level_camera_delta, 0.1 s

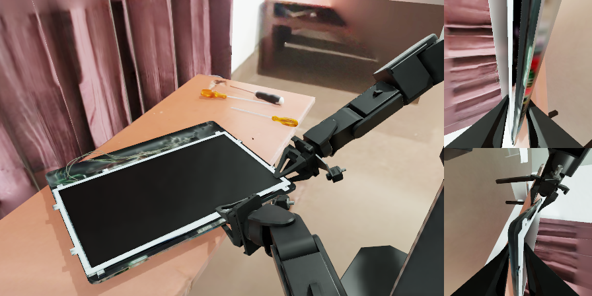R 137 545 685, -77 38 -51, -32 -93 -21, 24. L 3 547 561, -66 36 66, 24 93 -27, 27. Camera 573, 0 56 83, 100 0 0

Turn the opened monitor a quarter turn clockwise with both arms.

R511498479497498499481 L498489501504501500477
